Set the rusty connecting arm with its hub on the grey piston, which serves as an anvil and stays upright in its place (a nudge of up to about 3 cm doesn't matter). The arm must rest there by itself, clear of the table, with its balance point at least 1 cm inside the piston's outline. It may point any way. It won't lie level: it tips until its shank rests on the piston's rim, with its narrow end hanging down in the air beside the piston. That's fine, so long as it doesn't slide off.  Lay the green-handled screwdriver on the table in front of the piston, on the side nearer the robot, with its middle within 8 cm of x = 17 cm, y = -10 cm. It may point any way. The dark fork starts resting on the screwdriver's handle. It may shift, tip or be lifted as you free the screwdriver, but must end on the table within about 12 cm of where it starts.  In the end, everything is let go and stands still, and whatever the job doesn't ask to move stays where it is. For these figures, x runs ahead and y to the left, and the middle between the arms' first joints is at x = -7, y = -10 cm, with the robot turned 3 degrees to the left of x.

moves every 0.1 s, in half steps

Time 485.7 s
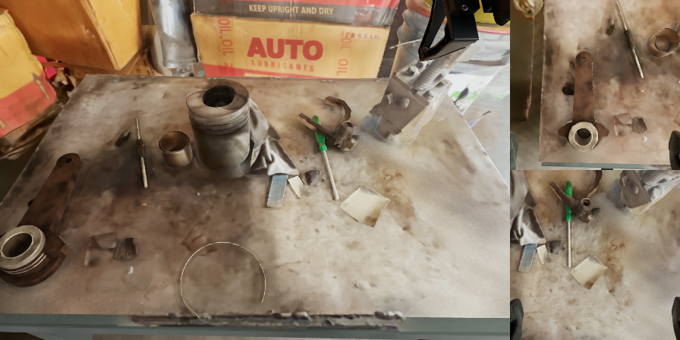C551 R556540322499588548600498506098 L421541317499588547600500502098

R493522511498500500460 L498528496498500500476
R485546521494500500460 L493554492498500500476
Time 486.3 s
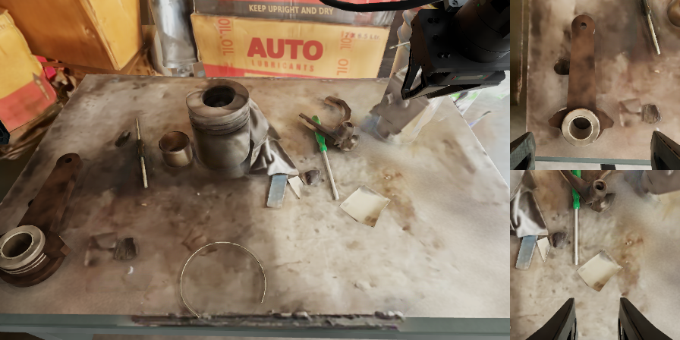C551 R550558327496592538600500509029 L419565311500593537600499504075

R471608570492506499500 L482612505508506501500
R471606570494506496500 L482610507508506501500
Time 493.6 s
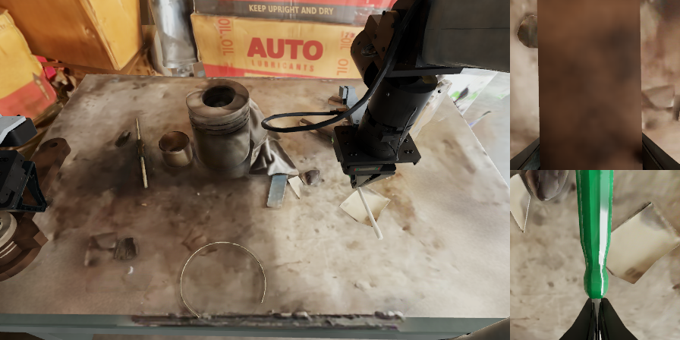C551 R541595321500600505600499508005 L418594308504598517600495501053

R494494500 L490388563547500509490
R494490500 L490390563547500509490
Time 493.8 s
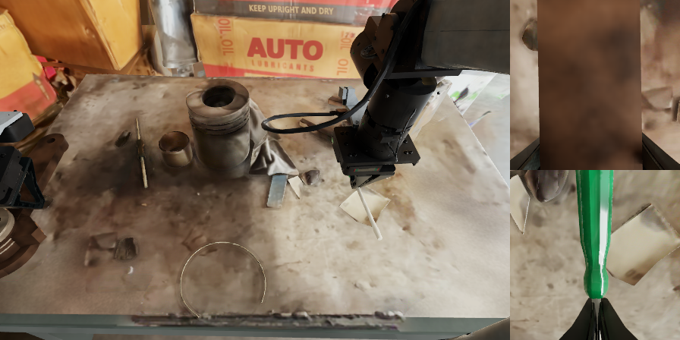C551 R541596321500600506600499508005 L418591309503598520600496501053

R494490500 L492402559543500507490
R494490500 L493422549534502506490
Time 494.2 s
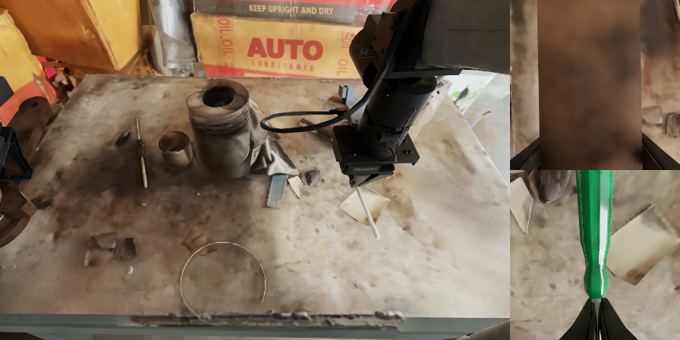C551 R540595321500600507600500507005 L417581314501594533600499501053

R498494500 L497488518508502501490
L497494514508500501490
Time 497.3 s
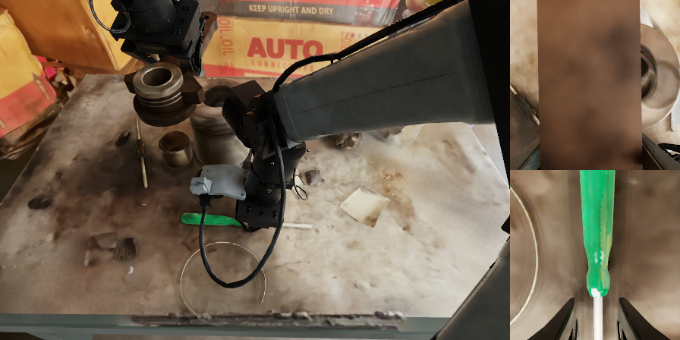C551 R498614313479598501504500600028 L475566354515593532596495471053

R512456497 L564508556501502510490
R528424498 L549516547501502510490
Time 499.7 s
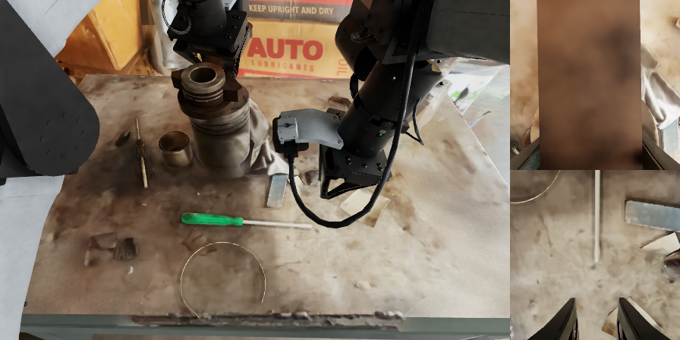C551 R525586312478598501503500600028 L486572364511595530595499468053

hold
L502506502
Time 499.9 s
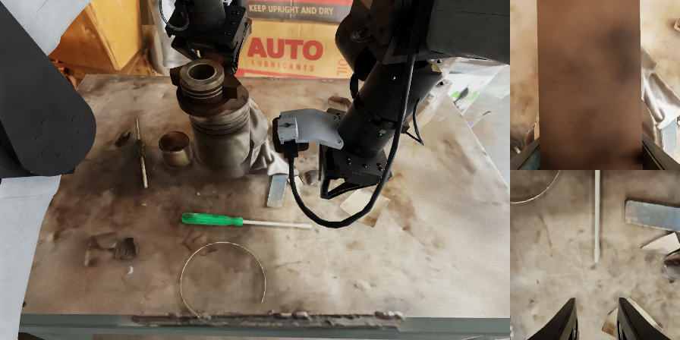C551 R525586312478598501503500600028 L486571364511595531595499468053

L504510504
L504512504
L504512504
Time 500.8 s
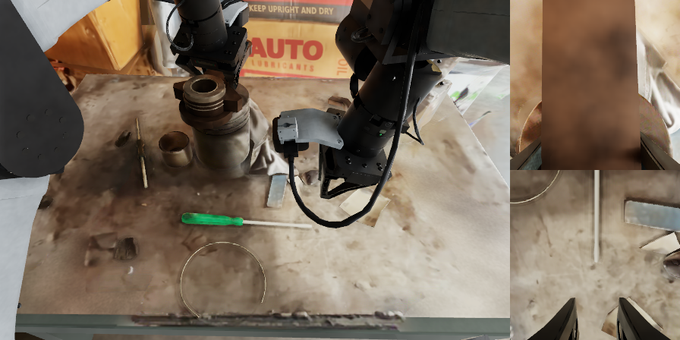C551 R525586312478598501503500600028 L486579364510595529595499468053

L502524502492500503500
L502534500488500505500
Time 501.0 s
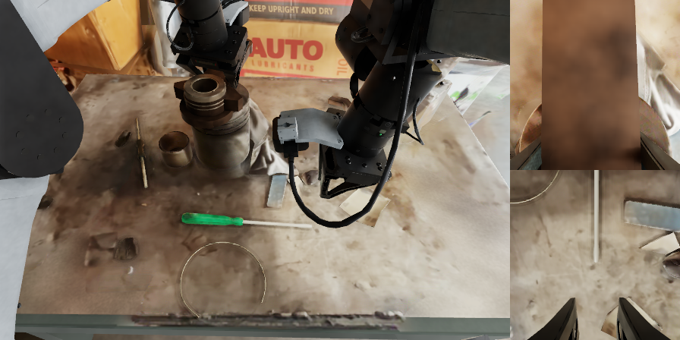C551 R525586312478598501503500600028 L486578364510595529595499468053

L502544500484502505500
L502556500480502507500
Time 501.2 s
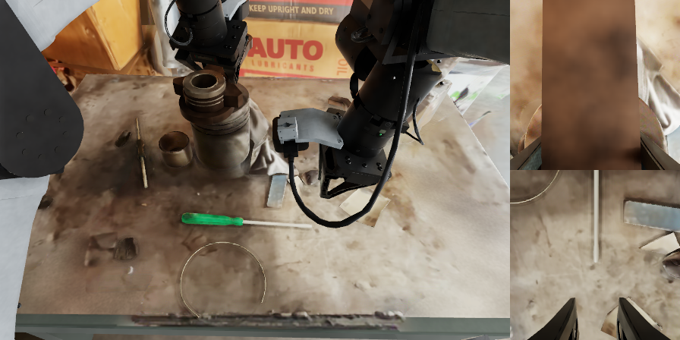C551 R525586312478598501503500600028 L487576364511595530595499468053

L502568500478500507506
L500578496476500508500
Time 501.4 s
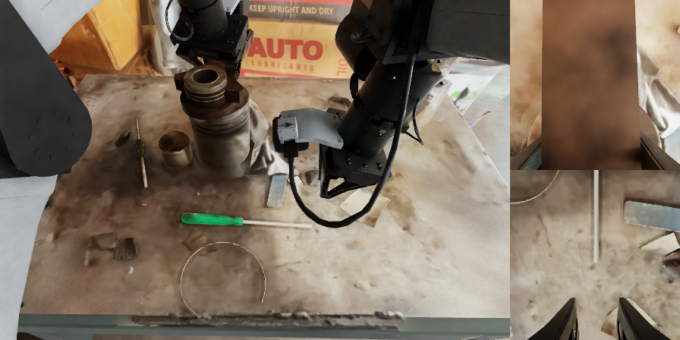C551 R525586312478598501503500600028 L487575365511594531595499468053

L497580490476500508500
L497574488476500508500
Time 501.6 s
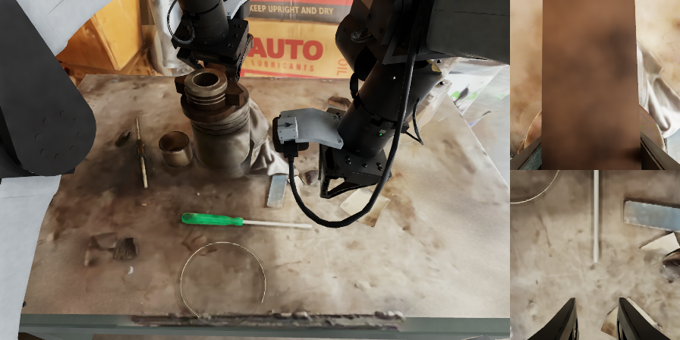C551 R525586312478598501503500600028 L487577365511595530595499468053

L497568490478500507500
L499566492480502507500
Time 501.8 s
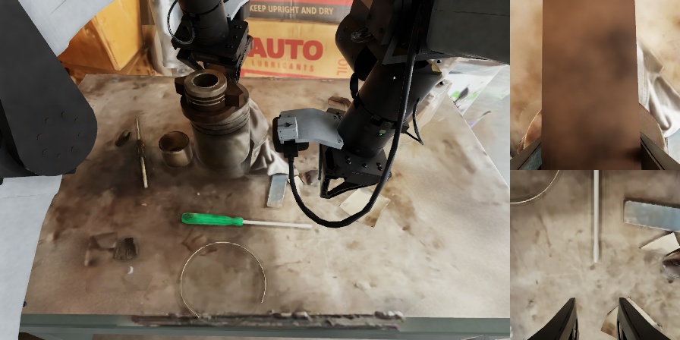C551 R525586312478598501503500600028 L487578365510595528595499468053

L499562492480502505500
L499552492484500505500
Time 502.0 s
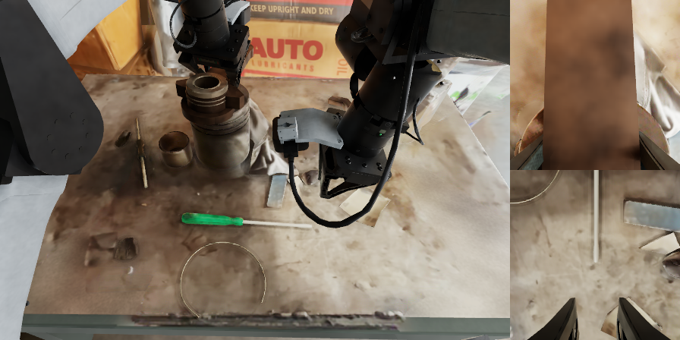C551 R525586312478598501503500600028 L487579365510596527595499468053

L497546490486500505500
L497544490486500505500
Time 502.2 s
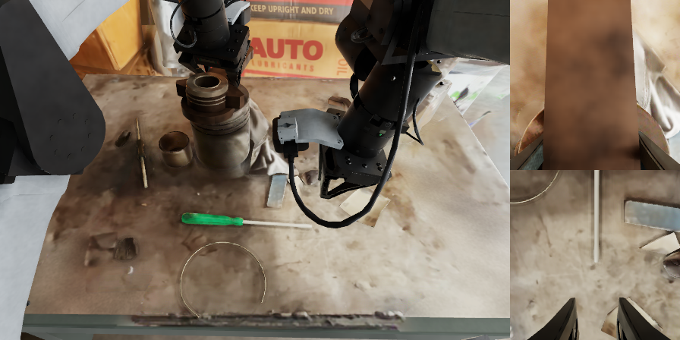C551 R525586312478598501503500600028 L487579365510596527595499468053

L497542490486500505508
L497542490486500505500
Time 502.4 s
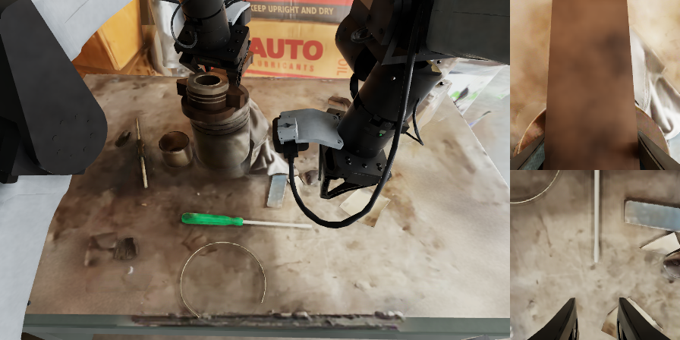C551 R525586312478598501503500600028 L487580366510596527595499469053

L495540488486500505500
L493536482486500507500
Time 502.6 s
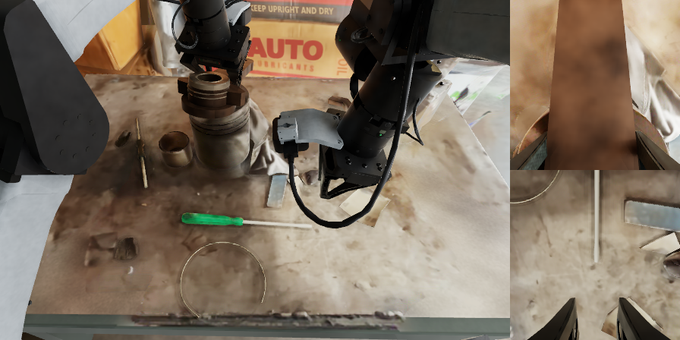C551 R525586312478598501503500600028 L488580366511596527595498469053

L493536482486500507500
L493534482486500507500
L495534482486502507500
L495534482488502507500
L495532484488500505500
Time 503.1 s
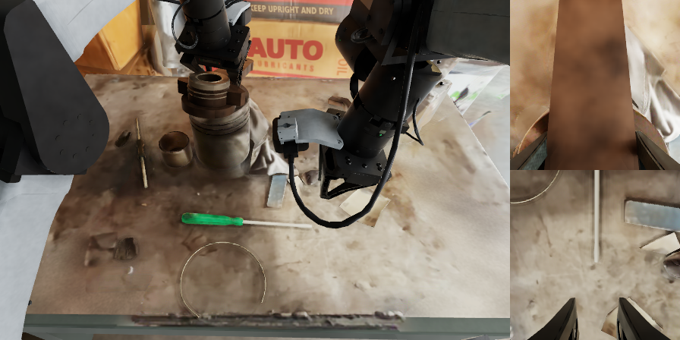C551 R525586312478598501503500600028 L488580366511596527595498469053

L495532484488500505500
L495532484488500505500
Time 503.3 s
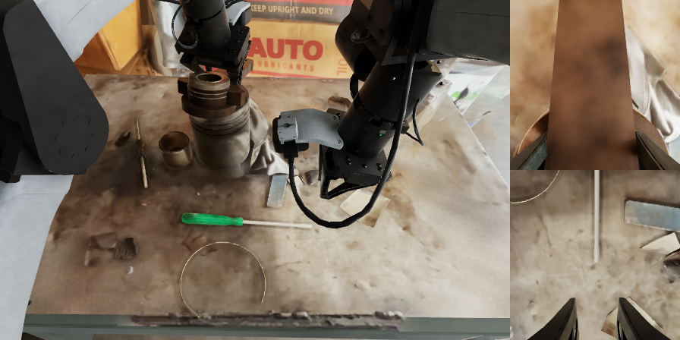C551 R525586312478598501503500600028 L488580366511596528595498469053

L495532484488500507500
L495532484488500507500
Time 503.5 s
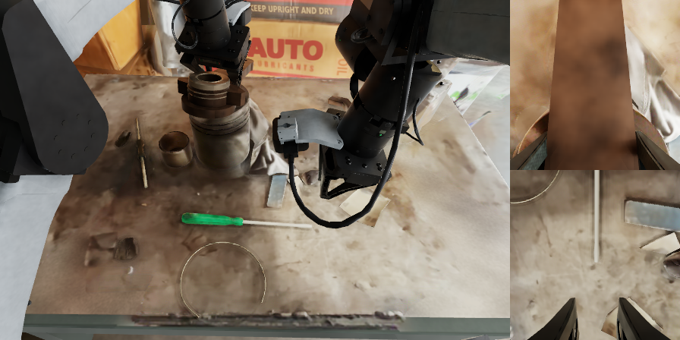C551 R525586312478598501503500600028 L488580366511596528595498469053

L495518484490500505500
L493506484492500505500
L493504484492500505514
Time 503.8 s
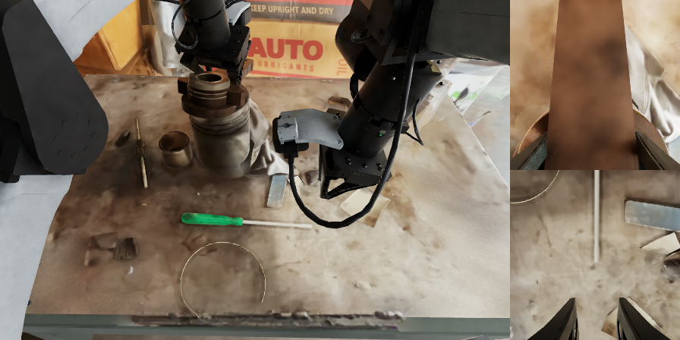C551 R525586312478598501503500600028 L487580366510596527595499469055

L495504486492502505506
L497498490494500502520
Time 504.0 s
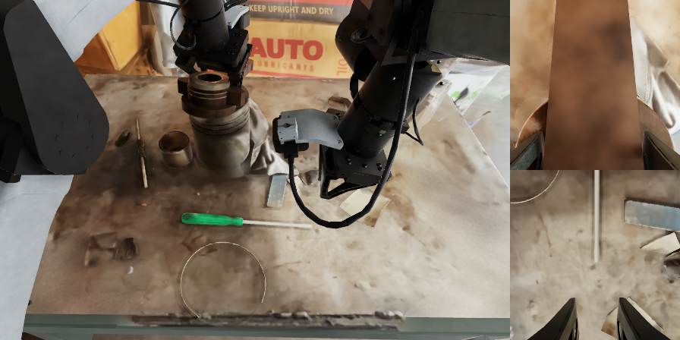C551 R525586312478598501503500600028 L487580365509597524595499469065

L502490500498500500515
L502464504512500497511
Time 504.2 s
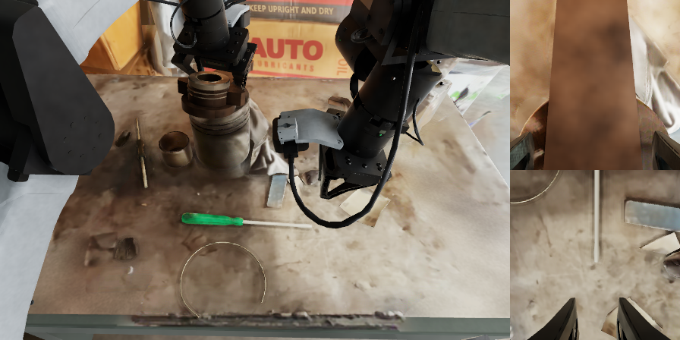C551 R525586312478598501503500600028 L487580365509597524595499469077

L502442506524500492500
L498408494528500492500
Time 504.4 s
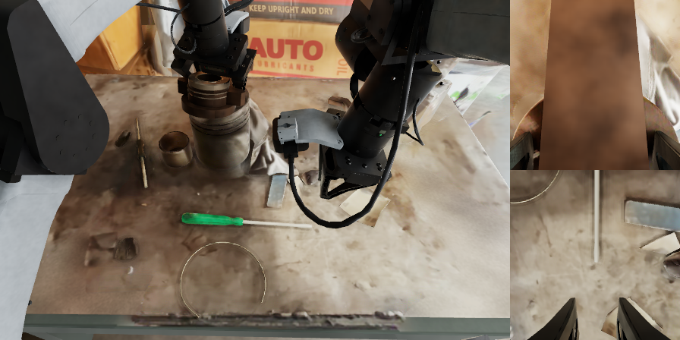C551 R525586312478598501503500600028 L486581363508597523595499469077

L498350496539500487500
L477338480541500485500
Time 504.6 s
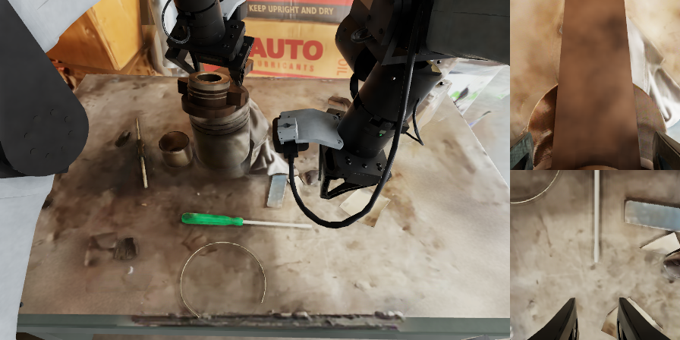C551 R525586312478598501503500600028 L485574363511595529595499469077

L451352459537500488500
L426382437529500490500
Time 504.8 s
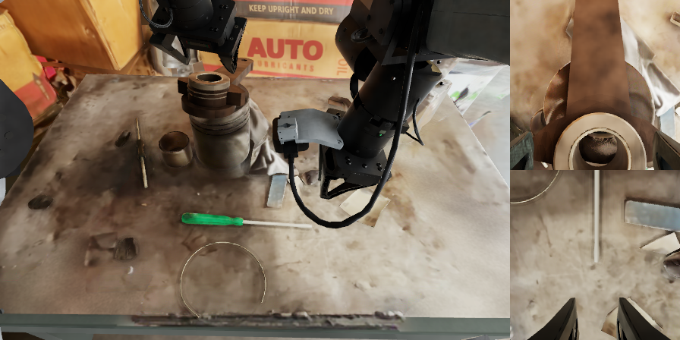C551 R525586312478598501503500600028 L482565357513593534595499468077

L414402438528500492500
L419426451526500492500
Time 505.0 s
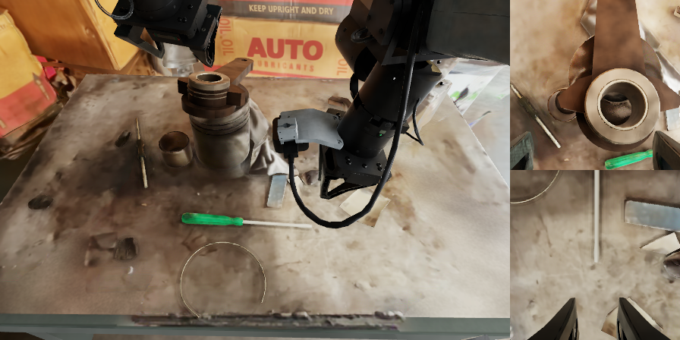C551 R525586312478598501503500600028 L473559350513592538595499470077

L435442460522502493500
L469456484518506493500
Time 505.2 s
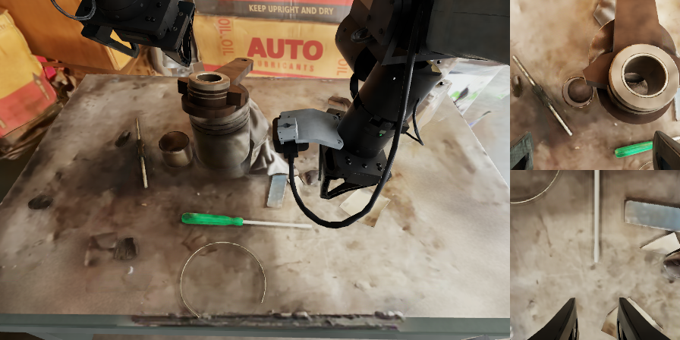C551 R525586312478598501503500600028 L467557346512591540596500471077

L492464501516506495500
L505472510514506495500
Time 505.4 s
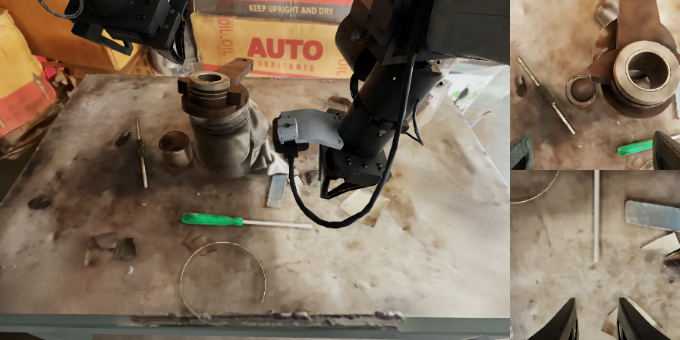C551 R525586312478598501503500600028 L467556346513590542595500470077

L507476508512504495500
L506476506510504495500
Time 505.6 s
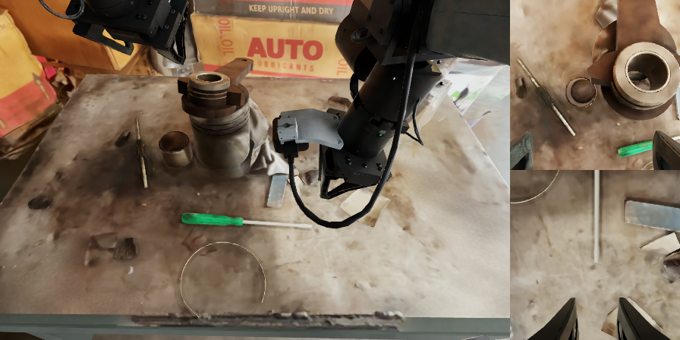C551 R525586312478598501503500600028 L467556346514590542595500470077

L506476504510504495500
L504476504510502495500
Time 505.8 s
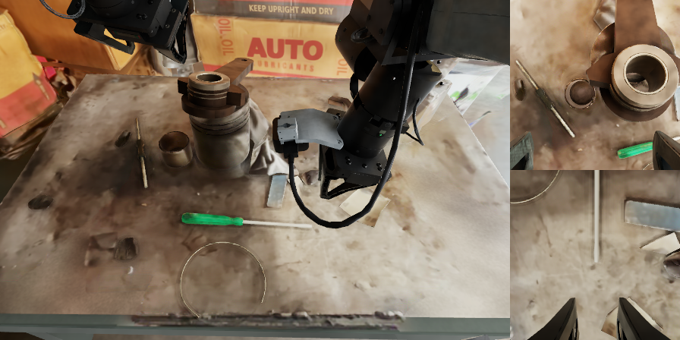C551 R525586312478598501503500600028 L467555347514589543595500469077

L502478502508502497500
L500482500506500498500
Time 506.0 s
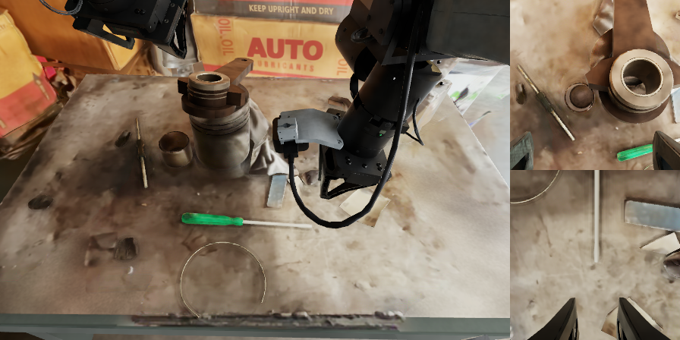C551 R525586312478598501503500600028 L467553347515588545595499468077

L500490500
hold
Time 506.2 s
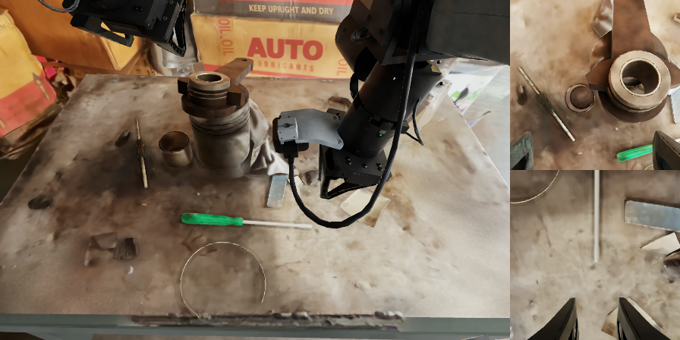C551 R525586312478598501503500600028 L467553347516588545595499468077

hold
hold
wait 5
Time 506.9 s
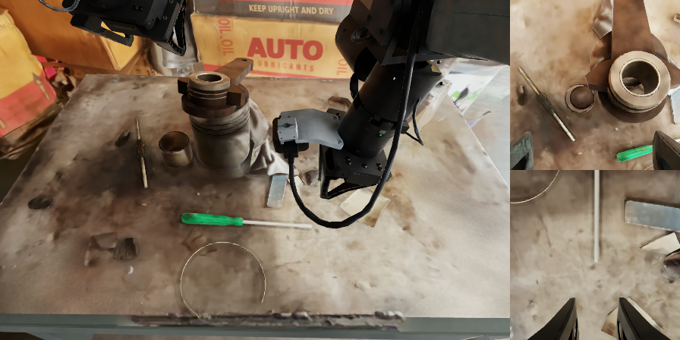C551 R525586312478598501503500600028 L467553347516588546595499468077

hold
hold
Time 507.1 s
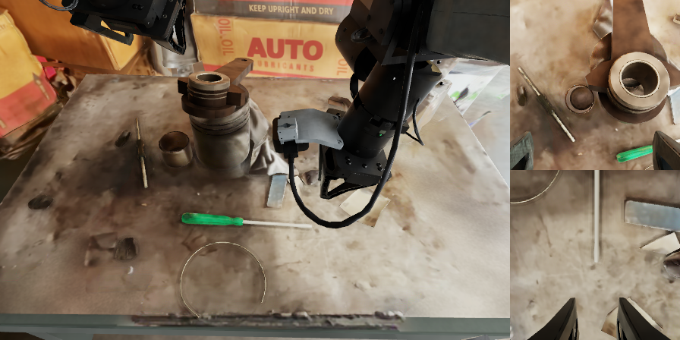C551 R525586312478598501503500600028 L467552347516587546595499468077

hold
hold
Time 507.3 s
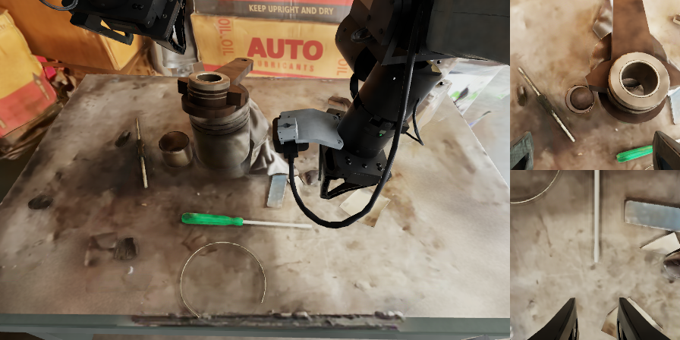C551 R525586312478598501503500600028 L467552347516587546595499468077

hold
hold
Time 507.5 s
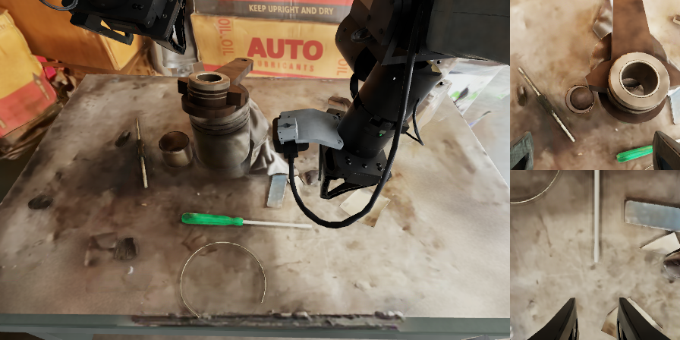C551 R525586312478598501503500600028 L467552347516587546595499468077

done
